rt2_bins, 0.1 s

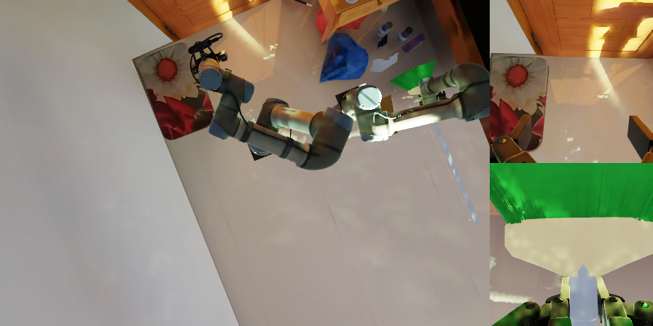R -96 -740 56, 42 1 -91, 3 -100 0, 24. L 381 327 828, 50 0 -86, 1 -100 0, 87. Camera -63 222 2140, 0 10 -100, -37 -92 -9

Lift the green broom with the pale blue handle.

0 128 128 130 128 128 128 254 128 128 128 128 128 128 1
